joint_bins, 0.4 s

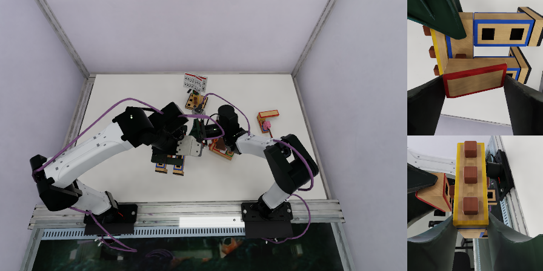R joints 32 93 43 38 -66 64, 206 18 196, -14 99 -10, 26 -6 -96, 31. L joints -59 86 93 -77 0 43, 171 67 238, 19 -30 -94, -96 15 -24, 63. Camera -154 -36 928, 48 -3 -88, -2 -100 2

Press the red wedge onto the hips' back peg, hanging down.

128 129 128 129 128 128 0 128 128 128 128 127 128 64
